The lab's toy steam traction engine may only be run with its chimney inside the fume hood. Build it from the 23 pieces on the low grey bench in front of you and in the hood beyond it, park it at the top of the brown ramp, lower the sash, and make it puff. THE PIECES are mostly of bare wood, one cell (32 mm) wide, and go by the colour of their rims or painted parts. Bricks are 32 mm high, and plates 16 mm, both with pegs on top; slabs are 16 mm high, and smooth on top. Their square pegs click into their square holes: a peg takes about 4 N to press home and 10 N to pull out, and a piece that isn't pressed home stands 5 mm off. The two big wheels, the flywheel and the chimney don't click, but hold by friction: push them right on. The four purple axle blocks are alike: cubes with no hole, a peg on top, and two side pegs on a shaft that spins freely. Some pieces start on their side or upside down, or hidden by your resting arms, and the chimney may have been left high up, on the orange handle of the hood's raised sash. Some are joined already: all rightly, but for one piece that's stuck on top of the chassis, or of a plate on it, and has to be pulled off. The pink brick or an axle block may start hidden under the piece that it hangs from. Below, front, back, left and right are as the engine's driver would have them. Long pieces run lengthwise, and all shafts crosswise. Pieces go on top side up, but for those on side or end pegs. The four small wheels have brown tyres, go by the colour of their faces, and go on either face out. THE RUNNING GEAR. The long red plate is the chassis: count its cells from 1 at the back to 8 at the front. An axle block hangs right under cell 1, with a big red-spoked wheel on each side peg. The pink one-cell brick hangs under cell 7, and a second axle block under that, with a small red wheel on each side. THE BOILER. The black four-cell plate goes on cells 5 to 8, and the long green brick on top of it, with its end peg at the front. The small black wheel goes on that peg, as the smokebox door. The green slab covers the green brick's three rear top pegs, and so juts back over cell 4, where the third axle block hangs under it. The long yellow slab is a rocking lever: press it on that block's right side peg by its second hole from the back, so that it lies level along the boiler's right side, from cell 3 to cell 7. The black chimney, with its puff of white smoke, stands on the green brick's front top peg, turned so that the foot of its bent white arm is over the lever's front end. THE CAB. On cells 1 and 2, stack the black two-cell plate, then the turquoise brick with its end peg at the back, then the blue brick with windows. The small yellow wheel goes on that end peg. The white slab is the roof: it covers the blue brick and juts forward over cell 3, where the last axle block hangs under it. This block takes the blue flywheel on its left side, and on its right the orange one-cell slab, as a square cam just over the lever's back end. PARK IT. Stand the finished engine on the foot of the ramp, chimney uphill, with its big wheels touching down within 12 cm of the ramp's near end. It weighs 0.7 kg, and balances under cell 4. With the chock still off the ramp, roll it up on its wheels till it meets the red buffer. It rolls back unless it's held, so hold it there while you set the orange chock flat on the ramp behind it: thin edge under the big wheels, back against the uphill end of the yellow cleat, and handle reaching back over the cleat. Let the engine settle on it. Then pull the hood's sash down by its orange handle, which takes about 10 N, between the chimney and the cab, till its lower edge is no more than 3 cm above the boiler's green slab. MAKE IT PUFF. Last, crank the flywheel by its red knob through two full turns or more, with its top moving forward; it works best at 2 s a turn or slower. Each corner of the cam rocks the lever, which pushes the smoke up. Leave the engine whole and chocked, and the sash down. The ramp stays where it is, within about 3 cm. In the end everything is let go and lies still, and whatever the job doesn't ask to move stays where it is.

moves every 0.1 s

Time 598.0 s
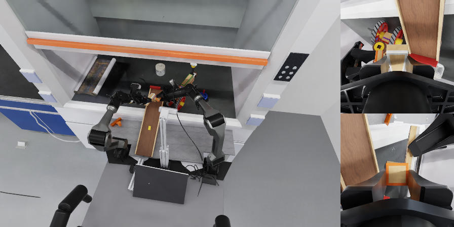C554 R483731444415550517450414503031 L468734442565562544425542551031

hold
hold
hold
hold
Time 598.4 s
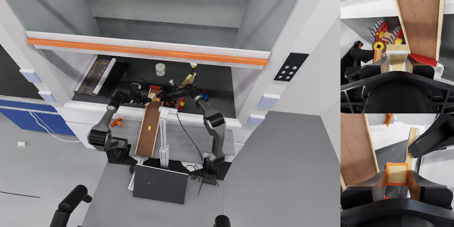C554 R483731444415550516450414503031 L468734442565562545425542551031

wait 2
R503500499501499502490
R506500497501499504490
R509501496500499503490
R511500496
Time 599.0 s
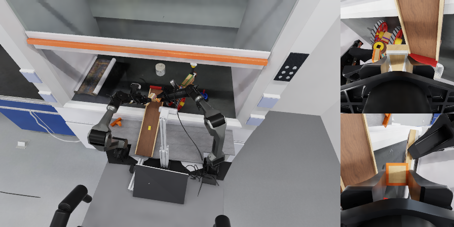C554 R484731443413547516452412501031 L468734442565562545425542551031

R511500496
R509500496
R508501496
R509501496
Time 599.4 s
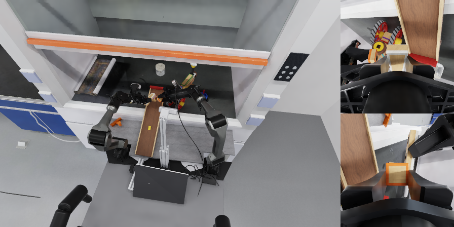C554 R486730442413547516453412501031 L468734442565562545425542551031

R507502497
R505502498
R503503498
R503503499
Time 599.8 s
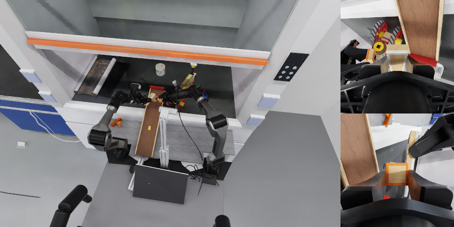C554 R487730442413547516453412501031 L468734442565562545425542551031

R503502499
R503502499
R502501499
hold
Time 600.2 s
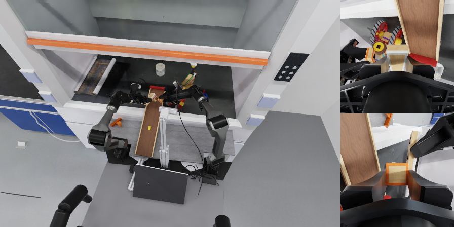C554 R488730442413547516453412502031 L468734442565562545425542551031

hold
hold
R497498502494503505490
R493495503487506510490
R494496503483507512490
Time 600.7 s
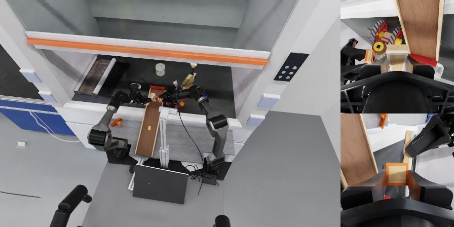C554 R487729442411543516458409509031 L468734442565562545425542551031

R496499503482508512490
R495505504487505507490
R493507504492502504490
R494507504496501501490
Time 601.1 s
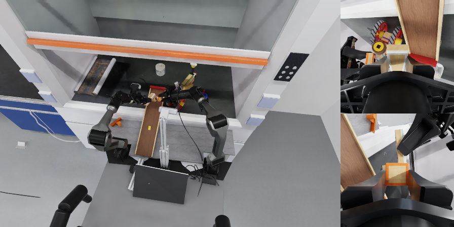C554 R486728442409537516467408521031 L468734442565562545425542551031

R494508504
R494508504
R493508504
R492508504
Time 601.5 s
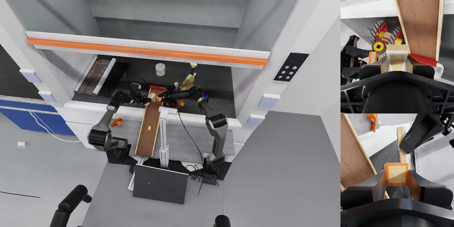C554 R485730443409537517467409523031 L468734442565562545425542551031

R492507504
R492506504
R493504503
R494503502
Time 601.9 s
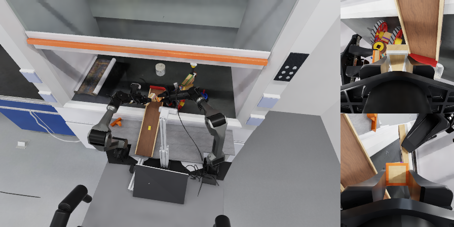C554 R484731444409537517467409524031 L468734442565562545425542551031

R495502501
R495502500
R495502500
R495502500
R496502501
R497501500
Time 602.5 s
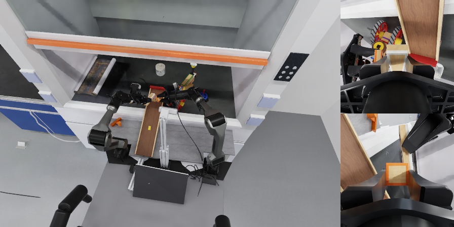C554 R483732444409538516467409524031 L468734442565562545425542551031

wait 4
R500500501
R500501501
R500502501
R500502501
